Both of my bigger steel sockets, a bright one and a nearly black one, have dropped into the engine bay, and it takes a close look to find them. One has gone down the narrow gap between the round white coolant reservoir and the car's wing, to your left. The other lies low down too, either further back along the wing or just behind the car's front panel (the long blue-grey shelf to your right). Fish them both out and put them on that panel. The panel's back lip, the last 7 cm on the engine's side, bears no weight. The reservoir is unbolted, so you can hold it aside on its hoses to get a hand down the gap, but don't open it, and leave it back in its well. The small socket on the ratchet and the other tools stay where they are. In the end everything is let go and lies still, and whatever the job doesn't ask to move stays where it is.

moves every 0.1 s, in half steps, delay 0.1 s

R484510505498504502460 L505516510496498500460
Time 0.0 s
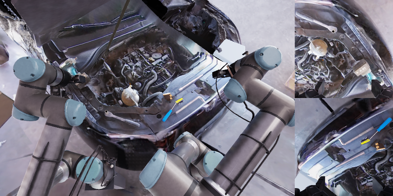C560 R593668381497589545400500494088 L412666371499588548400502494088

R469520510496506504460 L509532521494496498460
R432542522491514507460 L521570545488490495460
R404562532489520511490 L530602568482486493490
R371582544485526513467 L540636589477480490460
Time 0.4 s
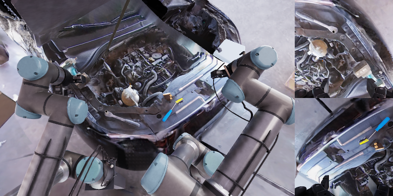C560 R589671383497590543400498498062 L413671374499589545400503491059

R346596550483530517481 L545658603471478488474
R330604555481534517494 L551674612469476488486
R322610556481534519495 L552682616467474488486
R316614556481536519500 L552686618467474488500
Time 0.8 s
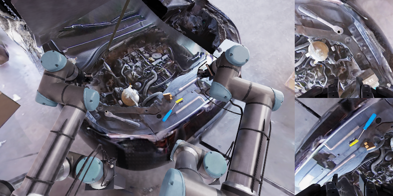C560 R571683389496593537401491511043 L419689387499594534402506482033

R314616556481536519500 L552688620467474488500
R314616556481536519500 L552690620467474486500
R314616556479536519500 L554688622467472486500
R314616556479536519500 L554688622467472486500
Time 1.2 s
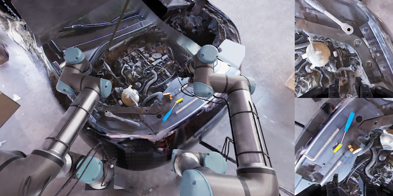C560 R549697396493595530405485527043 L425712401502598520405508470033

R314614558479538519500 L554688622467472486500
R312614558479538519500 L550680618467474488500
R312614558479538519500 L549674613469476488500
R312616558481536519500 L542646595475480490500
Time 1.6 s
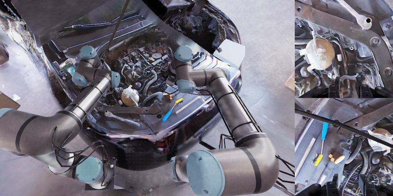C560 R527710404490597523412481543043 L432734415506600507409508459033

R312616558481536521500 L533620578478482493500
R312616558481536521500 L523580554486488495500
R312616558479536521500 L514550533490492497500
R318622558481536519500 L507526518496496498500
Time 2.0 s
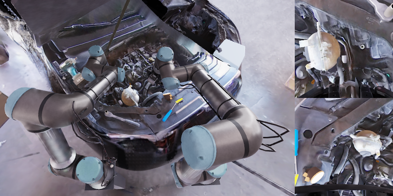C560 R504724411484597517421477557043 L435747424508600499412507452033

R324628557481534519500 L503512510
R354642549485526513500 L502506504
R383654540489518509500 L500502504
R418640529494512506500
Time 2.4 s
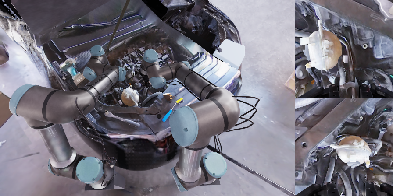C560 R485739417480597512431477568043 L436749425509600498413507452033

R445622518496506504500
R465586512
R480554507
R490530503
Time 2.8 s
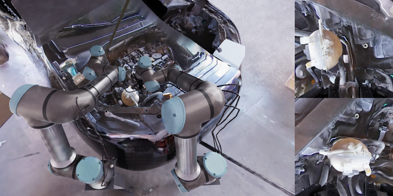C560 R479753420479597511433477570043 L436749425509600498413507451033

R494514502
R496508500
R498504500
hold
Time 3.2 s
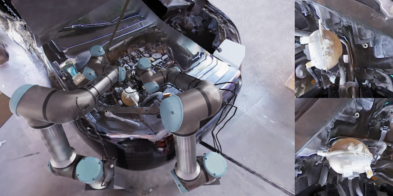C560 R478755420478597511433477571043 L436749425509600498413507451033

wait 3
R496512502
R492528503
R484552507
R479572509
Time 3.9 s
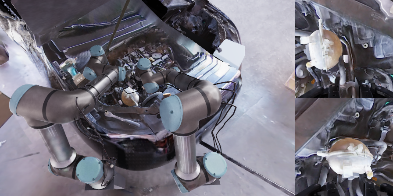C560 R477757420478597511433477571043 L436749425509600498413507451033

R479570509
R482564507
R486554505
R490546505
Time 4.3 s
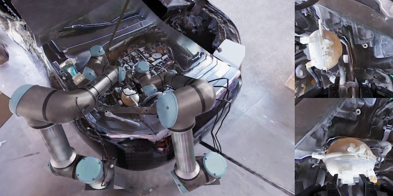C560 R475765421478597511433477571043 L436749425509600498413507451033

R492532503
R496522504
R498512502500500500460
R500504502500500500460
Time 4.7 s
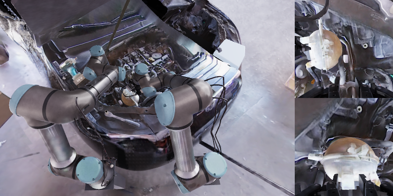C560 R474769421478597511433477571043 L436749425509600498413507451033

R500500500500500500460
hold
R500498500500500500470
R500498500500500500476
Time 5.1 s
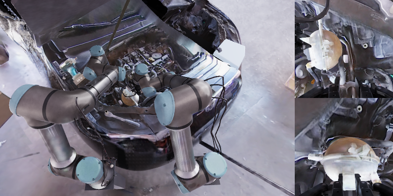C560 R474769421478597511433477570025 L436749425509600498413507451033

R500498500500500500476
R500498500500500500476
R502482498
R504466498
R522450497
R538436499
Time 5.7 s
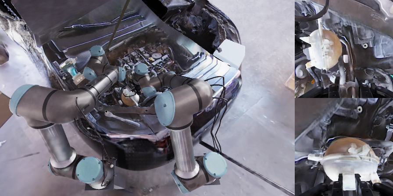C560 R474767421479597510433478571025 L436749425509600498413507451033

R564438500
R584444500
R588454500
R588462500
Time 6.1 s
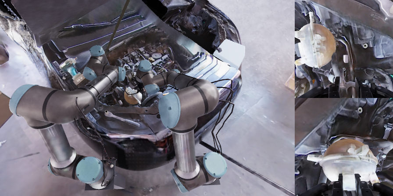C560 R482760421478597511433477570024 L436749425509600498413507451033

R566474500
R544484501
R526492502
R514496501
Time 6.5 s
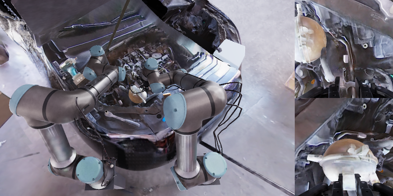C560 R489757421478597511433477570024 L436749425509600498413507451033

R508498501
R504498500
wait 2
R509496509 L500518498
R517496515 L500536496
R522494524 L503574492
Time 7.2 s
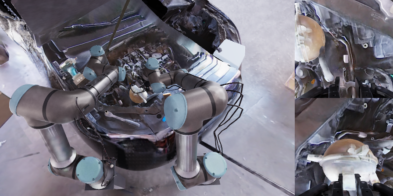C560 R490757421478597510433477570024 L436750425509600498413507451033

R528492530 L503608488
R522494526 L503638486
R517496519 L503658484
R511500511 L503662484
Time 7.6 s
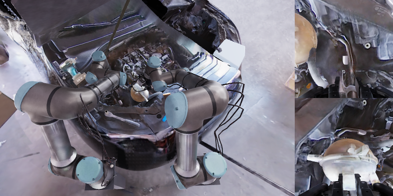C560 R492756424478597511433477570024 L436763424509600498413507451033

R508500507 L503662484
R504500504 L503654486
R504500504 L503648486
L507632490
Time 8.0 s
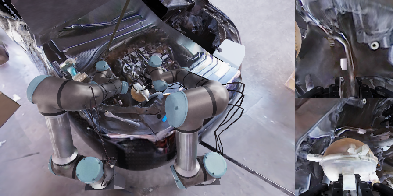C560 R493756424478597511433477570024 L437782423509600498413507451033

L508616495
L514596499
L520578503
L524566506
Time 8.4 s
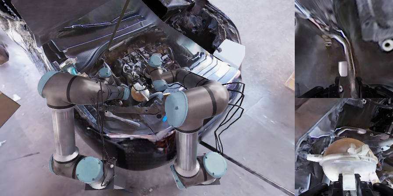C560 R493756425478597511433477570024 L438795422509600498413507451033

L526556508
L521538509
L514524507
L508514505
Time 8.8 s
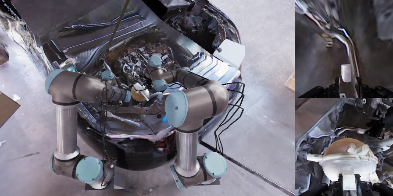C560 R493756425478597511433477570024 L441802423509600498413507451033

L504506502
L502504502
hold
hold
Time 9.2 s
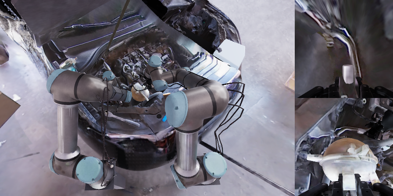C560 R493756425478597511433477570024 L441803423509600498413507451033

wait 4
L500502500
L500504500
L500506500
L500508498
L500508500
L500510498
L500508498
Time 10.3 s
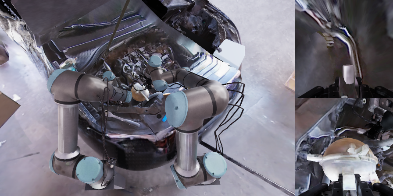C560 R493756425478597511433477570024 L441803424509600498413507451033

L500508498
L500508498
L500510498
L500510498
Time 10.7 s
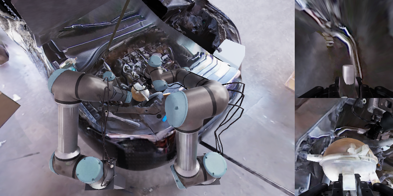C560 R493756425478597511433477570024 L441804424509600498413507451033

L500510498
L500510498
L500510498
L500508498
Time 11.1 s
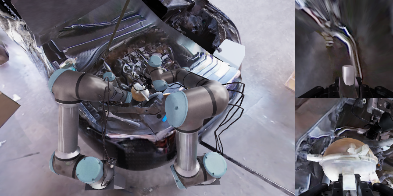C560 R493756425478597511433477570024 L441805423509600498413507451033

L500508498
L500508498
L500510498
L500510498
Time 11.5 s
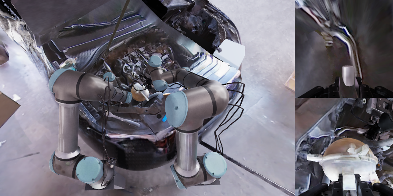C560 R493756425478597511433477570024 L441806423509600498413507451033

L502510498
L502510498
L502510498
L500508498
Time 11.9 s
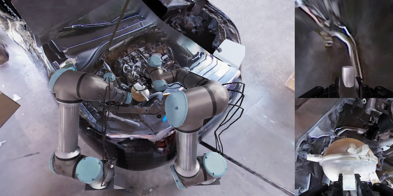C560 R493756425478597511433477570024 L441807423509600498413507451033

L500508500
L500508500
L502510500
L502510500
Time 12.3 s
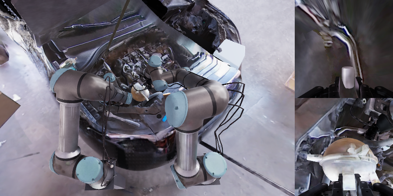C560 R493756425478597511433477570024 L441808423509600498413507451033

L502510500
L502510500
L502508500
L502508500
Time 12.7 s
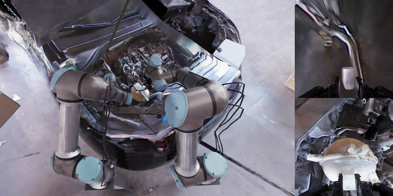C560 R493756425478597511433477570024 L441809423509600498413507451033

L502508500
L502508500
L502508500
L502508500
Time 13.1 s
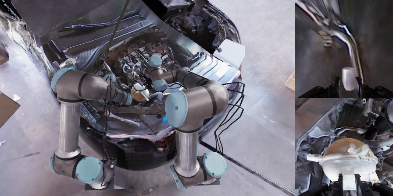C560 R493756425478597511433477570024 L441810423509600498413507451033

L502508500
L502508500
L502506500
L502504500
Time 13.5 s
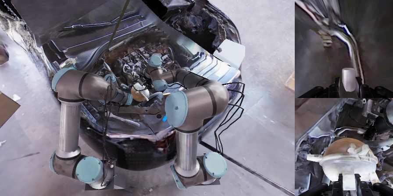C560 R493756425478597511433477570024 L442811423509600498413507451033

hold
hold
L500502500500500500467
L500500500500500500467
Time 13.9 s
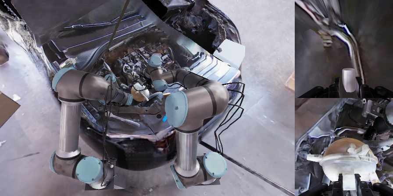C560 R493756425478597511433477570024 L442811423509600498413507451033

L500500500500500500467
hold
L500498500500500500475
L500498500500500500475
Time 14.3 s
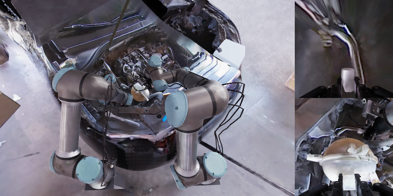C560 R493756425478597511433477570024 L442811423509600498413507451025

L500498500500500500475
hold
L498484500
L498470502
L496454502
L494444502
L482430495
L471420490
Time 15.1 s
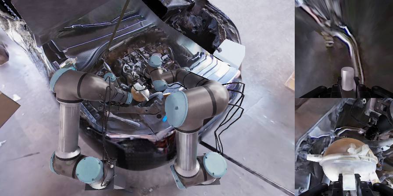C560 R493756425478597511433477570024 L442805424509600498413507451019

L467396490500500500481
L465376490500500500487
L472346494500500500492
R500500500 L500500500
